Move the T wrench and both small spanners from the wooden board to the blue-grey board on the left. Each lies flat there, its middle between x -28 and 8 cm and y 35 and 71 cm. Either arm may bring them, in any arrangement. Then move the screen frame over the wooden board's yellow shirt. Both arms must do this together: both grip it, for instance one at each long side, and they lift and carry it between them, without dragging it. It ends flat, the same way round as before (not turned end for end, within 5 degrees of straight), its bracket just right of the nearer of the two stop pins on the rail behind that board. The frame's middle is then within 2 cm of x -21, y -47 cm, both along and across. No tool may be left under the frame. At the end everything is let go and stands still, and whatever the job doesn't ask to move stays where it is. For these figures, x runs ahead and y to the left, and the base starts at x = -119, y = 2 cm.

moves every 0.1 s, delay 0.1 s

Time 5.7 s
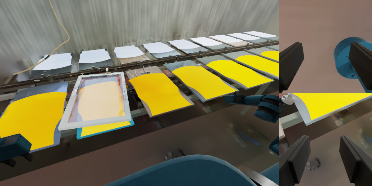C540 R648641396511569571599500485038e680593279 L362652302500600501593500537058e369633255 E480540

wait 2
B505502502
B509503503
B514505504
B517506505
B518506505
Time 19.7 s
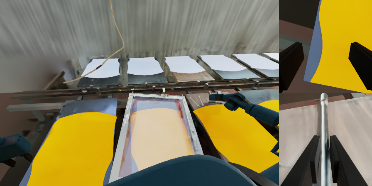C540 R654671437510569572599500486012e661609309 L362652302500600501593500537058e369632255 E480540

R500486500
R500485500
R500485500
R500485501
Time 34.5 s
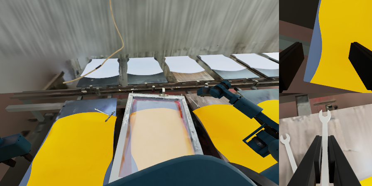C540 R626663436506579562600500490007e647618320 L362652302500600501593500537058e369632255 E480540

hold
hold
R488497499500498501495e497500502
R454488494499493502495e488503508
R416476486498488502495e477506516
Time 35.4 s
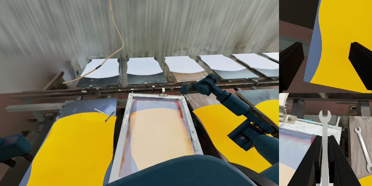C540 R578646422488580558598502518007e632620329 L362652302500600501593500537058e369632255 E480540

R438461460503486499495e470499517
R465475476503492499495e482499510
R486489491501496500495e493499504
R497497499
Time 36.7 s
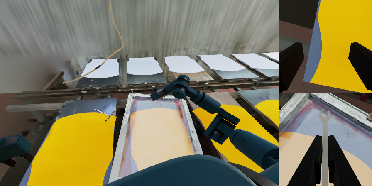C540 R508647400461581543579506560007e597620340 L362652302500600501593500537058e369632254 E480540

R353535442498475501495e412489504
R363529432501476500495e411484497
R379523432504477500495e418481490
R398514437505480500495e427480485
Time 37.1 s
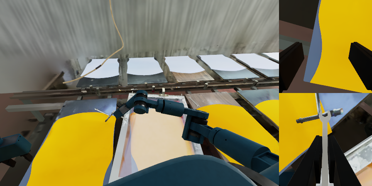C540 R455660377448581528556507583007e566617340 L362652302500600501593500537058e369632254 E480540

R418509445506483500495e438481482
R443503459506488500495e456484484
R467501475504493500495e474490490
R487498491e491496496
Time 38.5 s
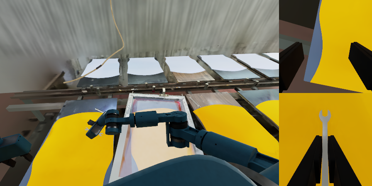C540 R422669356442579522535500594007e541611332 L362652302500600501593500537058e369632254 E480540

R500505500e500496503
R500504500e500495504
R500503501
R500502500500500500520
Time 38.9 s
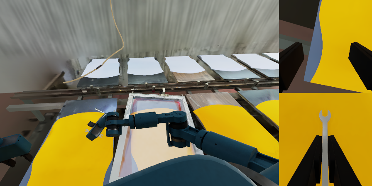C540 R422672355442579522534499594007e541611332 L362652302500600501593500537058e369632254 E480540

R500500500500500500520
R500500500500500500512
R500500500
hold
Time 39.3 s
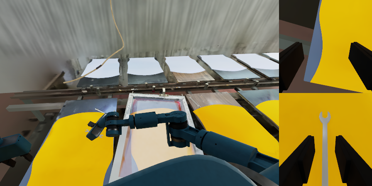C540 R422672355442579522534499594026e541611332 L362652302500600501593500537058e369632254 E480540

hold
R500493500
R500487500
R500486500
R500486500
R500486500
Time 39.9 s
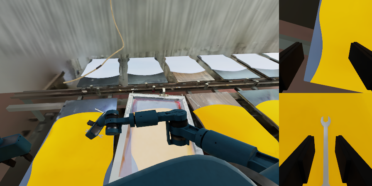C540 R422668355442579522534499594026e541609333 L362652302500600501593500537058e369632254 E480540

R500485500
R500485500
R499488501
R499495501
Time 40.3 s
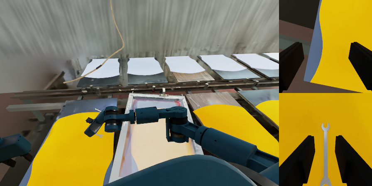C540 R422662355442579522534499594026e541607335 L362652302500600501593500537058e369632254 E480540

hold
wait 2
R506499504499501500500e505501503
R523498515498504500500e520503511
R546497530496507500500e539506519
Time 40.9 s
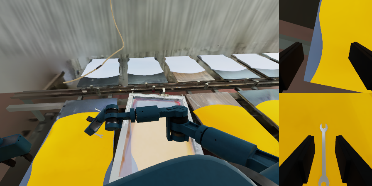C540 R424661357442579522536501593026e544606337 L362652302500600501593500537058e369632254 E480540

R568493543495510499500e558507525
R586486551496512499500e572505525
R598478549497513501500e584504521
R610471549499515501500e593500515
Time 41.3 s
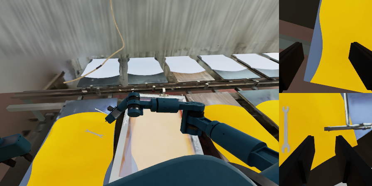C540 R461654377447581526552507585026e574608346 L362652302500600501593500537058e369632255 E480540

R615467542501514500500e594495507
R613463533503513500500e590492498
R606464524504513499500e581489491
R590467515505511499500e568488488
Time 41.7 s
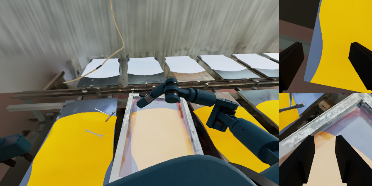C540 R502641390453580537566505575026e606607348 L362652302500600501593500537058e369632255 E480540

R567473507505508499500e551489488
R541485503503505499500e529493492
R515494502e511497497
R503499500
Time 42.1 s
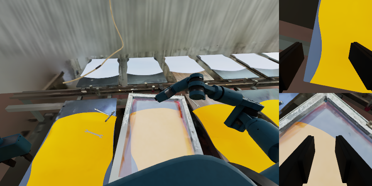C540 R526632393458578546573500568026e625604344 L362652302500600501593500537058e369632254 E480540

R500499500
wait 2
R507505504499501500500e505499498
R524518516497503500500e520499490
R549534529495507500500e536498480
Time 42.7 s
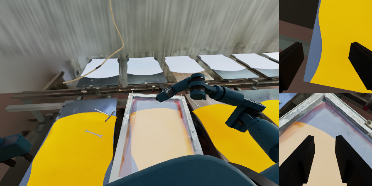C540 R529634394458579545574501567026e629603342 L362652302500600501593500537058e369632255 E480540

R576544539495511501500e550495470
R601548544496514500500e558489462
R617542542499516499500e556483459
R626533537502516498500e551479458
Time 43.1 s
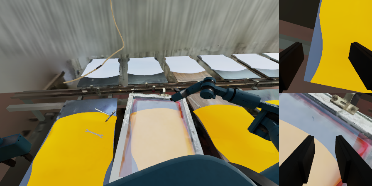C540 R570653414466580549586505551026e651599328 L362652302500600501593500537058e369632255 E480540

R625522528503515497500e544476461
R603510518504512497500e532478469
R564503509503507497500e518486481
R526500503501503498500e507494493
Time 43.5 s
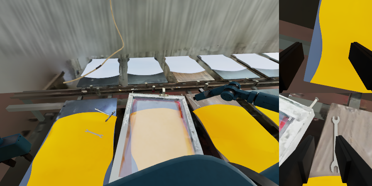C540 R610659423477579557593500537026e665592316 L362652302500600501593500537058e369632254 E480540

R504500500
hold
hold
hold
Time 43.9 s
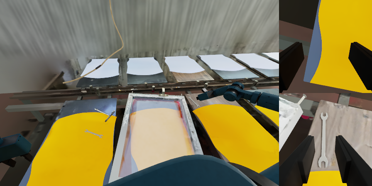C540 R613659423478579558594500535026e667591314 L362652302500600501593500537058e369632255 E480540

hold
R501503500e500501500
R501511500e499503500
R500513499e498504500
R500506499e499502500
hold
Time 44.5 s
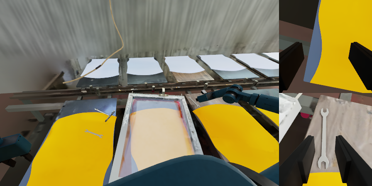C540 R613663423478579558593500536026e666592314 L362652302500600501593500537058e369632255 E480540

hold
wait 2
R498503505
R496506510
R495506511500501500500
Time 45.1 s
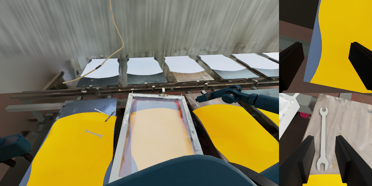C540 R613665424479579558594499535026e665593315 L362652302500600501593500537058e369632255 E480540

R495506511
R494506511e493498511
R494506511500501500500e493496511
R496505511
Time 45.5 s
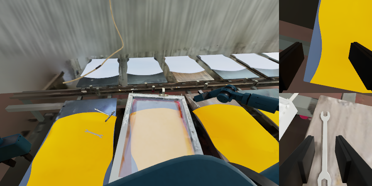C540 R611668429479579558594500534026e661594320 L362652302500600501593500537058e369632255 E480540

R496506509
R498507504
R499509501
R500507500
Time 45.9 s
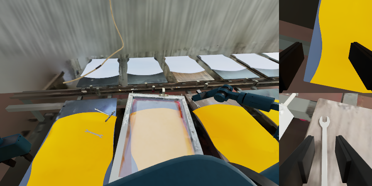C540 R610670432480579558594500534026e659595322 L362652302500600501593500537058e369632255 E480540

R500505500e501493503
R500503500e501491504
R501502500
R500500501
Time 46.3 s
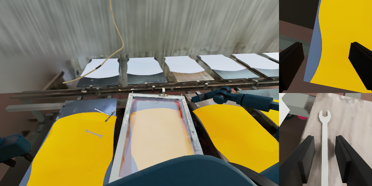C540 R610673432480579558594499534026e658594323 L362652302500600501593500537058e369632255 E480540

hold
R500501500
hold
R500501500e501493502
Re501493502
R501498501500501500474
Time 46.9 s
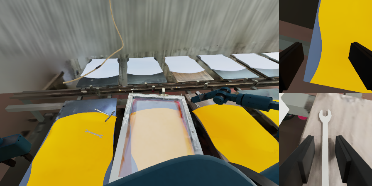C540 R609674432480579558594499534026e658593324 L362652302500600501593500537058e369632255 E480540

R500500500500501500474
R500500500500500500487
R500499500500500500495
R500499500500500500495
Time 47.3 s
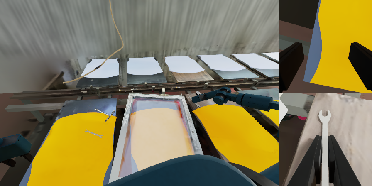C540 R609674432480579558594500533007e659593324 L362652302500600501593500537058e369632255 E480540

R500500500500500500495
R500494500
R500488499
R500485500
R500485501
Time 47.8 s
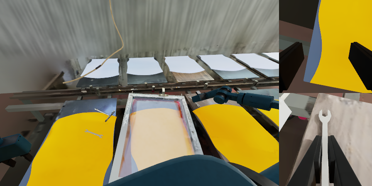C540 R609671432480579558594499533007e659592324 L362652302500600501593500537058e369632255 E480540

R500485501
R500485501
R500485501
R500488500
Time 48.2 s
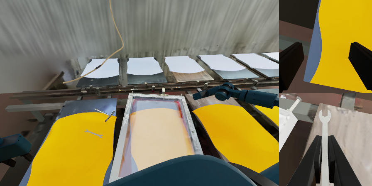C540 R609664432480579558594499533007e660589324 L362652302500600501593500537058e369632255 E480540

R500494500
hold
hold
hold
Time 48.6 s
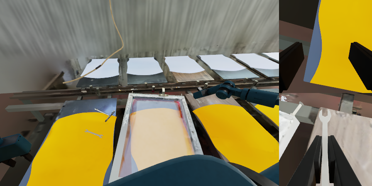C540 R609663432480579558594499533007e659589325 L362652302500600501593500537058e369632255 E480540

R482498498499498501495e496502504
R436494491497493503495e483507517
R385484479496486504495e467511531
R351469463497481503495e451511541
R347456449499479501495e441507545
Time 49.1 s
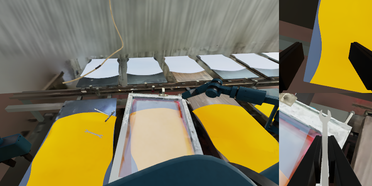C540 R576659425470581550589504546007e650591332 L362652302500600501593500537058e369632254 E480540

R357445439502478500495e435502543
R385445438504481500495e438497536
R417453448505485500495e449494526
R452471467504491500495e468495515
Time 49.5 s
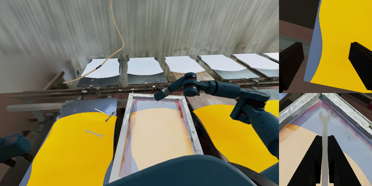C540 R518635397456580542570502571007e626592349 L362652302500600501593500537058e369632255 E480540

R482488487502497500495e487497506
R496497497
hold
hold
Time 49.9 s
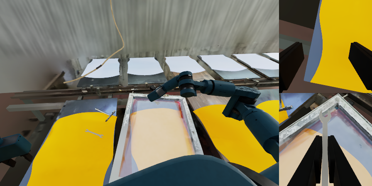C540 R513632394455579542568500573007e619592352 L362652302500600501593500537058e369632255 E480540

hold
R494502500500499500495e495501501
R476510499499496500495e481507504
R454520496499494500495e462514506
R434529489499491500495e446519505
R420535481499489500495e434522501
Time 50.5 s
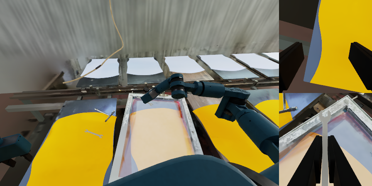C540 R500638393452579539563501577007e607596353 L362652302500600501593500537058e369632254 E480540

R412537472499488500495e426524494
R410537464499487500495e423524487
R413534456500487500495e425521480
R421530453501489500495e431517476
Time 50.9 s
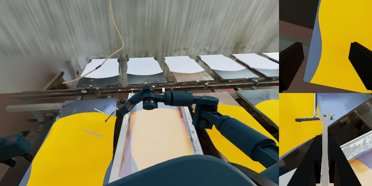C540 R462654381446579529548501588007e578605350 L362652302500600501593500537058e369632254 E480540

R431522453501490500495e440513474
R450514462501492500495e456508478
R471507476500495500495e475504486
R489503490e490501494
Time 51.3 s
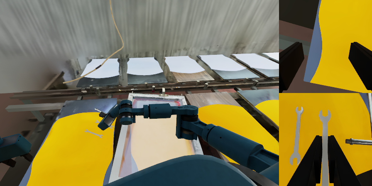C540 R437662364443579522536499593007e556610341 L362652302500600501593500537058e369632255 E480540

R497500498
hold
hold
hold
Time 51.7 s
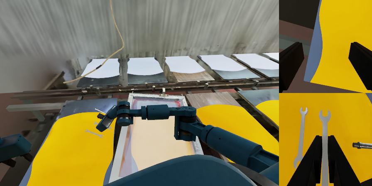C540 R435663363443579522535499594007e553611339 L362652302500600501593500537058e369632254 E480540

R500506500
R500512500
R501514499
R500514499
R500512499
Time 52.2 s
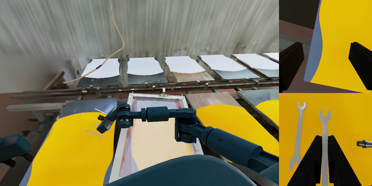C540 R435668363442579522535500594007e554613338 L362652302500600501593500537058e369632254 E480540

R500508499
R500505500
R500504500e502496503
R500504500e502496504
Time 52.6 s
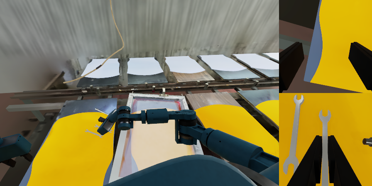C540 R435672362443579521534500594007e553614337 L362652302500600501593500537058e369632254 E480540

R501502501501500500520
R500500501500500500520
R500499500500500500512
hold
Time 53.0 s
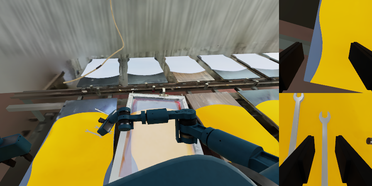C540 R435672363442579522535500594026e554613338 L362652302500600501593500537058e369632254 E480540

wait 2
R500494500
R500488500
R500485500
R500485500
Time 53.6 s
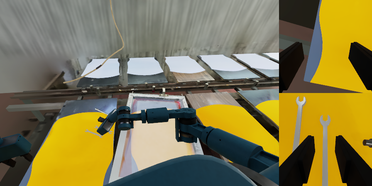C540 R435668362442579522534499594026e554612339 L362652302500600501593500537058e369632254 E480540

R499486500
R499486501
R500485500
R500488500
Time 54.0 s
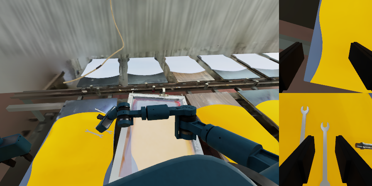C540 R435663362442579522534499594026e553610340 L362652302500600501593500537058e369632254 E480540

R500488501500500500532
R500486500500500500532
R500485500500500501519
R500486500e499500499
